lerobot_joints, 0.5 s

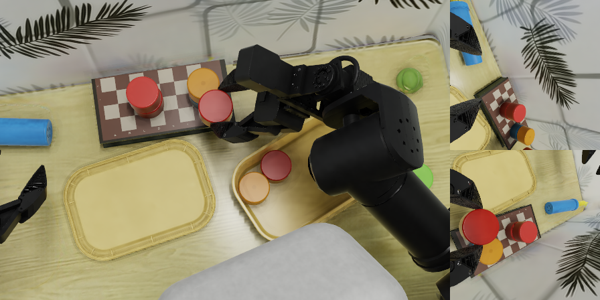R joints -15 -18 31 -125 31 67 73, 409 -7 158, 23 62 -75, 94 -35 0, 53. L joints 35 26 32 -147 21 55 -35, 364 297 197, 71 -39 -58, -48 -88 0, 65. Camera 147 24 1119, 20 -3 -98, -16 -99 0
{"right_j1.pos": -15.2, "right_j2.pos": -18.2, "right_j3.pos": 31.5, "right_j4.pos": -125.1, "right_j5.pos": 31.3, "right_j6.pos": 66.7, "right_j7.pos": 73.1, "right_grip.pos": 58, "left_j1.pos": 34.8, "left_j2.pos": 25.8, "left_j3.pos": 31.8, "left_j4.pos": -146.6, "left_j5.pos": 20.9, "left_j6.pos": 55.0, "left_j7.pos": -35.0, "left_grip.pos": 71}

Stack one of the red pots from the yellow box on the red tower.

{"right_j1.pos": -25.9, "right_j2.pos": -13.7, "right_j3.pos": 37.7, "right_j4.pos": -116.2, "right_j5.pos": 27.7, "right_j6.pos": 67.8, "right_j7.pos": 71.5, "right_grip.pos": 43, "left_j1.pos": 34.8, "left_j2.pos": 25.8, "left_j3.pos": 31.8, "left_j4.pos": -146.6, "left_j5.pos": 20.9, "left_j6.pos": 55.0, "left_j7.pos": -35.0, "left_grip.pos": 72}
